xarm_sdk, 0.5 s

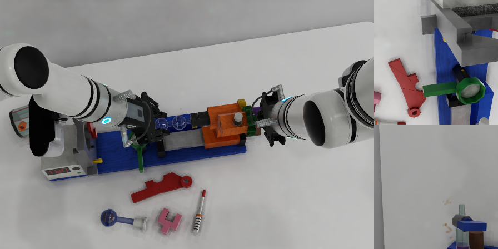R 433 -135 128, 46 0 -89, -89 -1 -46, 15. L 458 50 113, 17 -50 -85, 98 1 20, 26. Camera 110 55 785, 45 -7 -89, -15 -99 0
right.set_servo_cartesian([433.3, -134.8, 127.6, -152.5, -0.5, -89.3])
right.set_gripper_position(199)
left.set_servo_cartesian([457.8, 50.3, 113.5, 167.0, 29.5, 84.0])
left.set_gripper_position(355)

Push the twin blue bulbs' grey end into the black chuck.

right.set_servo_cartesian([433.3, -134.9, 129.5, -152.7, -0.6, -89.3])
right.set_gripper_position(126)
left.set_servo_cartesian([458.2, 50.3, 113.5, 167.0, 29.5, 83.9])
left.set_gripper_position(0)
